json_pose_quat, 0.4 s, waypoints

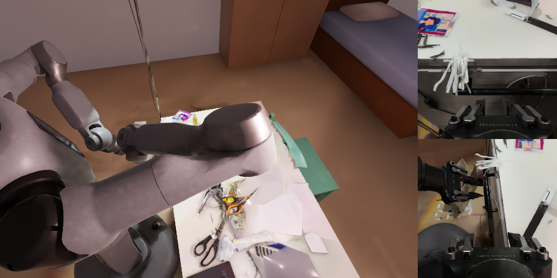R 276 -1 504, 17 21 -96, 76 -65 -1, 52. L 333 108 360, 54 -36 -77, -56 -83 -1, 29. Camera 116 -453 1260, 44 40 -81, 67 -74 0
{"right": {"position": [0.276, -0.001, 0.504], "rotation": [0.061, -0.899, -0.416, -0.125], "gripper": 0.052}, "left": {"position": [0.333, 0.108, 0.360], "rotation": [0.098, 0.898, -0.275, 0.328], "gripper": 0.029}}

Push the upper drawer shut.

{"right": {"rotation": [0.062, -0.898, -0.417, -0.125], "gripper": 0.053}, "left": {"position": [0.321, 0.114, 0.377], "rotation": [0.099, 0.898, -0.275, 0.328], "gripper": 0.030}}
